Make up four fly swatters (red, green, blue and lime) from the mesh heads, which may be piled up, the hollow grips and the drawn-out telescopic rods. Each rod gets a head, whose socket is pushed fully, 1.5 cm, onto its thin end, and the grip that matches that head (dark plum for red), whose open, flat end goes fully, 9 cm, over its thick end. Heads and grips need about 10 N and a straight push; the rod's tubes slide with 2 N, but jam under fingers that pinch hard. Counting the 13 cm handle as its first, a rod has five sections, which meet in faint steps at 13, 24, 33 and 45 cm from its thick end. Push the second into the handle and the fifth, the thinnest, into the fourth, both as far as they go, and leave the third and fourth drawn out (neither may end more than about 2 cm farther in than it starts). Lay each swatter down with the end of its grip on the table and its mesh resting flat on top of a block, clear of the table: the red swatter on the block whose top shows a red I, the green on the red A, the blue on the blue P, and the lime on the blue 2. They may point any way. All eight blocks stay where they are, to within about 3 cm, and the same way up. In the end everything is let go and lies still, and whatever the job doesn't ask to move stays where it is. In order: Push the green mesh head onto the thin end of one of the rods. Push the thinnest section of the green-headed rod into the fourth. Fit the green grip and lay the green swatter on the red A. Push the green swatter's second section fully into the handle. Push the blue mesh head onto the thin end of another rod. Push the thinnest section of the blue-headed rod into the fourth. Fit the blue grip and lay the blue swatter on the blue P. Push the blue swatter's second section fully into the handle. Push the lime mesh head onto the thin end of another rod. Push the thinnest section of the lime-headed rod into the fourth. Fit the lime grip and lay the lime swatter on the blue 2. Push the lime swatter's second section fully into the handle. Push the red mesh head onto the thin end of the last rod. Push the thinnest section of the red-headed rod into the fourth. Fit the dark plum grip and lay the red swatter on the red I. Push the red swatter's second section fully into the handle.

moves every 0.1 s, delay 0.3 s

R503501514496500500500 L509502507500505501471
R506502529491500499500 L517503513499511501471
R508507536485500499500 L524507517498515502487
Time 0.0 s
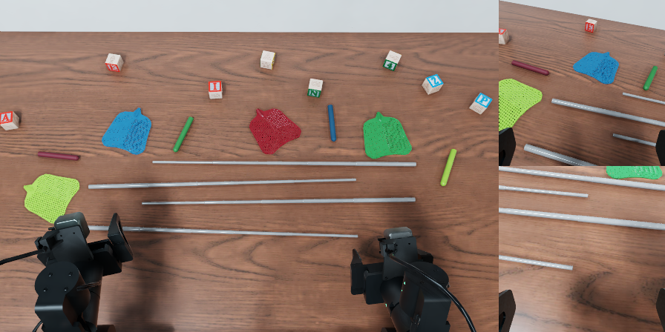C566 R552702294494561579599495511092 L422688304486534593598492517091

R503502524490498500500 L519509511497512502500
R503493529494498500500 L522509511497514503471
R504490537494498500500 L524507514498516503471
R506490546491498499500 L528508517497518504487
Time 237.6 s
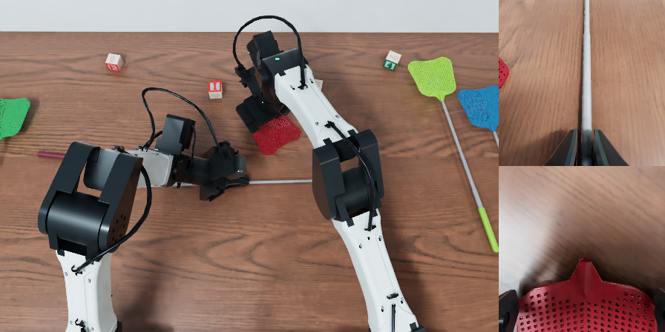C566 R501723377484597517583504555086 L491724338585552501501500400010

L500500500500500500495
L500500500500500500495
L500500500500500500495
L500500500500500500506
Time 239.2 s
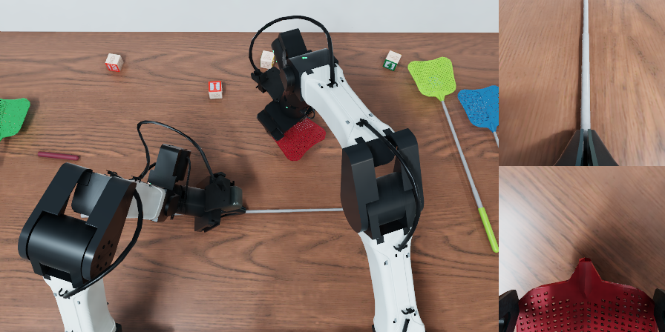C566 R514712364484598516573501568086 L489723318586551499500499400005

R518499477501483503500 L501490480502500497500
R524501470500481503500 L500490473502500497500
R517499480500485503500 L500492481
R516499481500484504500 L500492492
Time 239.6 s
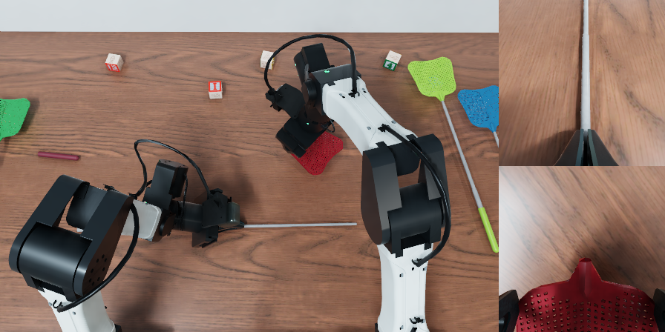C566 R522713356483598512563501578086 L489723310587550499499499400005

R517501477500483504500 L501492501
R524502470500481503500 L502492504
R516500480501485503500 L502492504
R515499481501484504500 L502492503503500499500
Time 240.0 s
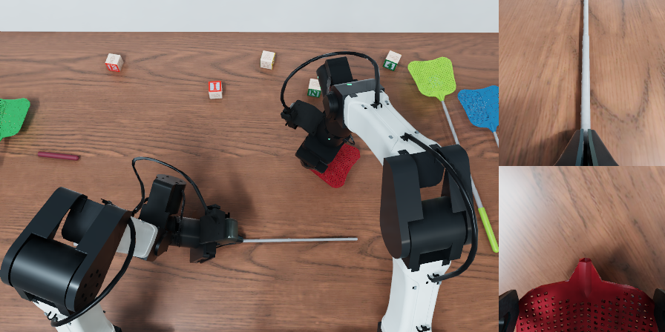C566 R530714347481598509552502586086 L488722305587549498499498400005

R517501478501483504500 L501493503
R524503471500482504500 L501496502
R516501480501485504500
R515501481501484504500
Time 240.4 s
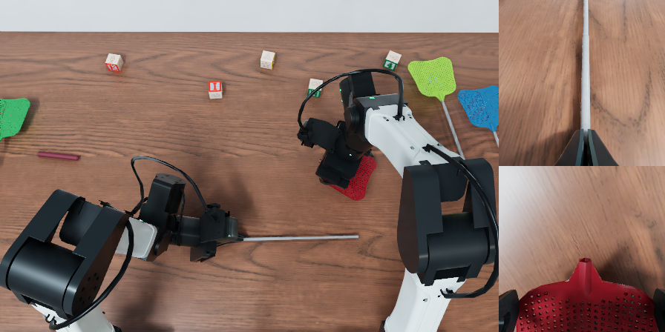C566 R538714339480598506539503592086 L489721306587549500499500400005

R517502477501483504500
R522503473500482503500
R516502480501485503500
R512501482501485504500
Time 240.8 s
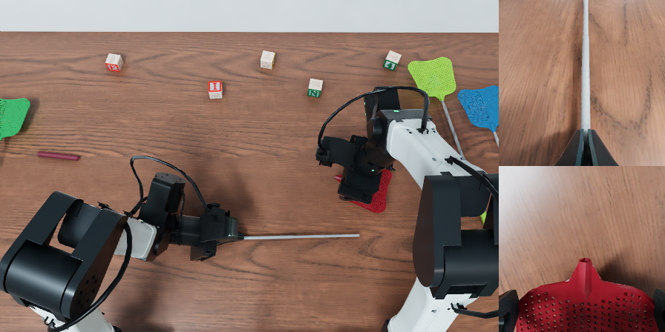C566 R547715331479598503527503596086 L489720306587548500499500400005

R510502482500487504500
R510502484500488504500
R507501487499490504500
R505501488499491504500
